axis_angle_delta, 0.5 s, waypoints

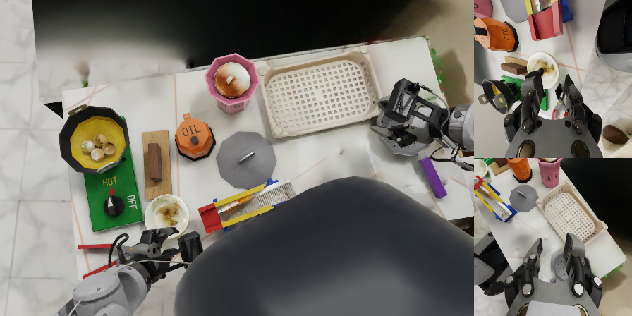R 289 -351 183, 57 48 -67, 65 -76 0, 43. L 264 140 84, 29 -45 -85, -89 20 -41, 37. Camera 181 19 1011, 19 -9 -98, -44 -90 0

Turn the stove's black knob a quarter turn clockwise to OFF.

right position: -8.4 -5.7 -6.0; rotation: -0.02 0.07 -1.00 19.0; gripper: 4.4
left position: 4.4 3.5 2.3; rotation: -0.48 0.03 0.88 33.6; gripper: 3.7
